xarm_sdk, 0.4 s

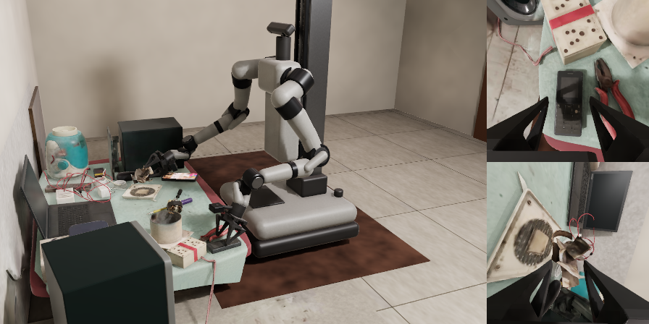R 543 -320 100, 90 23 -38, 37 9 93, 51. L 396 289 42, 52 11 -84, 19 -98 -1, 69. Base. Camera 883 1694 873, -35 -87 -34, -93 37 0
right.set_servo_cartesian([542.5, -320.4, 100.3, 112.2, -0.1, 104.6])
right.set_gripper_position(485)
left.set_servo_cartesian([395.9, 289.3, 41.8, -179.5, -32.4, 10.8])
left.set_gripper_position(654)
base.move(0.0, 0.0, 0.0)

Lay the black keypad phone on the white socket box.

right.set_servo_cartesian([542.6, -321.3, 100.6, 112.1, -0.1, 104.5])
right.set_gripper_position(107)
left.set_servo_cartesian([394.7, 288.4, 40.0, -179.8, -32.0, 11.4])
left.set_gripper_position(663)
